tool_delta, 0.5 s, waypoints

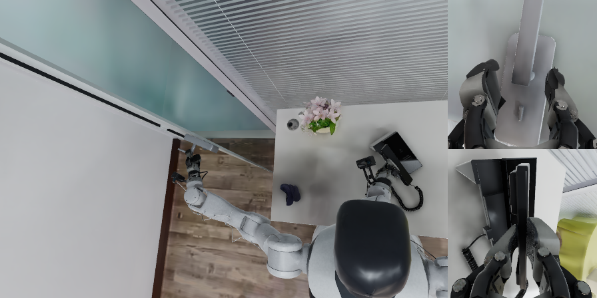R 116 1442 221, 32 57 76, 77 -62 14, 9. L -782 1341 316, -28 26 93, -7 -97 25, 50. Camera 1591, -40 89 22, 91 41 0

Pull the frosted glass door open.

R500500500500500500491 L481504429494516496501
